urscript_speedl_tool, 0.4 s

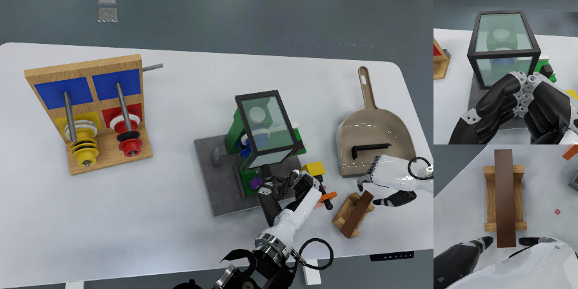R 527 724 212, -28 92 -29, -75 -2 66, 36, tips -34 96 197, -37 156 216, -44 110 161, -64 116 153, -85 122 146. L 228 593 201, -15 59 79, 98 0 19, 0, tips 41 119 192, 43 156 203, 46 120 151, 68 124 144, 89 128 137. Camera 762, 16 90 40, 98 -18 0

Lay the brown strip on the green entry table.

speedl(in_tool([0.001, 0.000, 0.002, 0.00, 0.01, 0.01]), a=5) # right
rq_move(224) # right
set_thumb([0.001, 0.005, -0.003]) # right
set_index([-0.001, -0.012, -0.002]) # right
set_middle([0.000, 0.000, 0.000]) # right
set_ring([0.000, 0.000, 0.000]) # right
set_little([0.000, 0.000, 0.000]) # right
speedl(in_tool([0.000, 0.000, 0.000, 0.00, 0.00, 0.00]), a=5) # left
rq_move(255) # left
set_thumb([0.000, 0.000, 0.000]) # left
set_index([0.000, 0.000, 0.000]) # left
set_middle([0.000, 0.000, 0.000]) # left
set_ring([0.000, 0.000, 0.000]) # left
set_little([0.000, 0.000, 0.000]) # left
